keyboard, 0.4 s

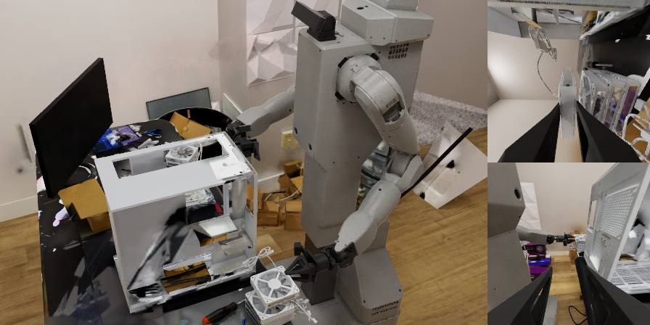R 32 1125 1669, 34 0 -94, -94 0 -34, 54. L 144 1257 1185, -91 1 -42, 0 100 3, 25. Camera 1378, 0 56 83, 100 0 0

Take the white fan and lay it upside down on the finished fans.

R> z2 L> r2 s1 k1 x25
